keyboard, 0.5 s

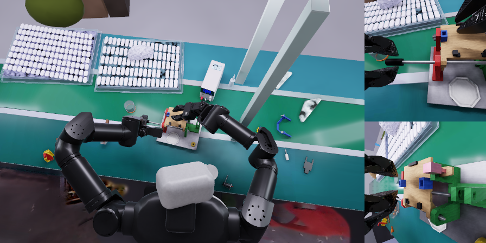R -54 1235 487, -68 71 18, -23 2 -97, 30. L -214 1282 460, 7 86 50, -20 50 -84, 24. Camera 1389, 0 94 34, 100 0 0

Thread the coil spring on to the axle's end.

L> a3 w1 x24
